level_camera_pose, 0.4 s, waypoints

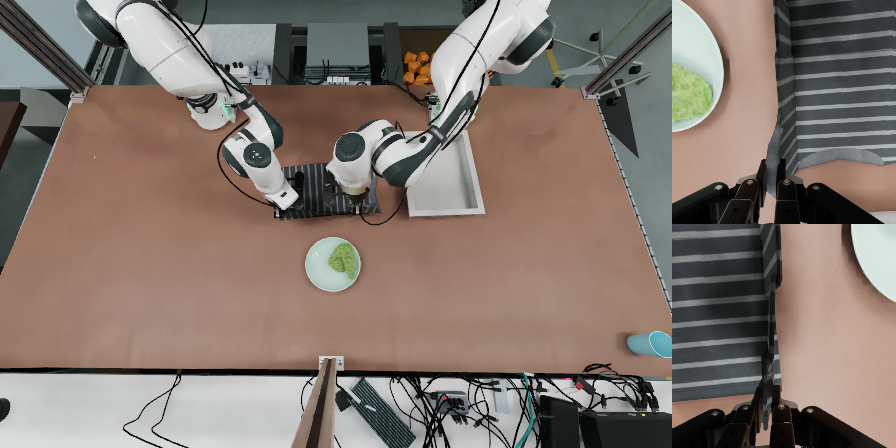R -197 969 392, 1 100 -2, 2 -2 -100, 12. L 72 896 379, 11 99 3, 2 -3 100, 12. Camera 1055, -1 95 33, 100 1 0
R451742348501600498502498400012 L518724345511599503502497600012

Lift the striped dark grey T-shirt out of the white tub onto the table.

R448739360500598480501480402000 L518725367510599513499487599000
